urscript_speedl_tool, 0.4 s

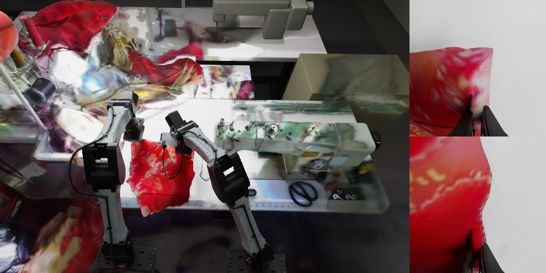R -80 925 574, -7 93 37, 8 -36 93, 9. L -274 891 589, 2 99 13, 11 -14 98, 9. Camera 984, 1 83 56, 100 -1 0

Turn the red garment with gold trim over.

speedl(in_tool([0.000, 0.060, -0.061, -0.43, 0.02, -0.10]), a=5) # right
rq_move(255) # right
speedl(in_tool([-0.001, 0.047, -0.110, -0.54, 0.03, -0.05]), a=5) # left
rq_move(255) # left
